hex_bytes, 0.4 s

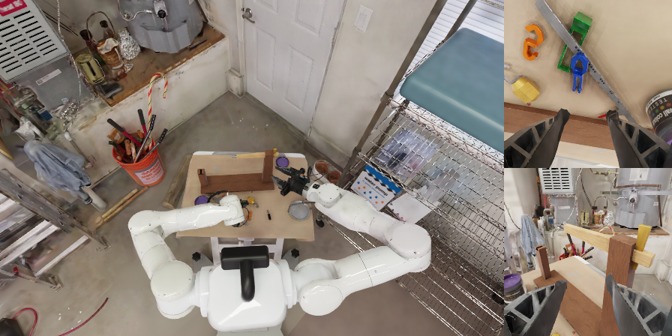R 116 1016 572, -73 31 61, 64 0 77, 39. L -72 1192 496, -6 89 46, -96 7 -26, 44. Camera 1283, 2 86 50, 100 -2 0

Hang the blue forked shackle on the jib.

80080080080080080088386376F85176B768987793
